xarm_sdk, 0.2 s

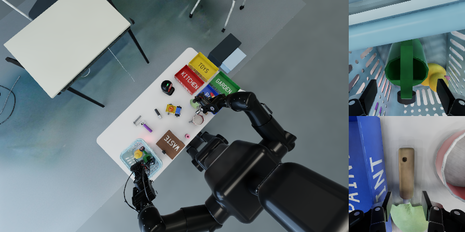R 337 -212 44, -1 -14 -99, 5 99 -14, 48. L 360 396 99, 25 -7 -96, 26 97 0, 84. Camera 385 66 1047, 7 -7 -100, -71 -71 0
right.set_servo_cartesian([337.4, -211.5, 43.8, -172.0, -0.1, 177.4])
right.set_gripper_position(468)
left.set_servo_cartesian([360.0, 395.6, 98.6, -180.0, 15.3, 165.0])
left.set_gripper_position(821)

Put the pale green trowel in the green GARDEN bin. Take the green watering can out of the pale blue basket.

right.set_servo_cartesian([337.7, -212.1, 38.1, -172.0, -0.1, 177.4])
right.set_gripper_position(474)
left.set_servo_cartesian([359.8, 395.6, 98.4, -180.0, 15.2, 164.9])
left.set_gripper_position(829)
